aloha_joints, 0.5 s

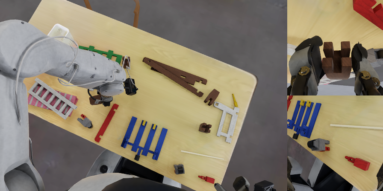R joints -136 -73 130 -126 -10 -41 62, 205 -279 145, 55 67 -49, 38 -73 -56, 120. L joints 155 68 -113 -100 -17 0 -43, 318 275 59, -14 21 -97, -83 -55 0, 36. Camera 204 42 920, 22 9 -97, 39 -92 0
[2.698, 1.189, -1.978, -1.746, -0.294, 0.005, -0.746, 0.30, -2.379, -1.281, 2.267, -2.190, -0.168, -0.720, 1.088, 1.00]

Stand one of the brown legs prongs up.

[2.490, 1.126, -1.976, -1.882, -0.334, -0.033, -0.838, 0.00, -2.379, -1.281, 2.267, -2.190, -0.168, -0.720, 1.088, 1.00]
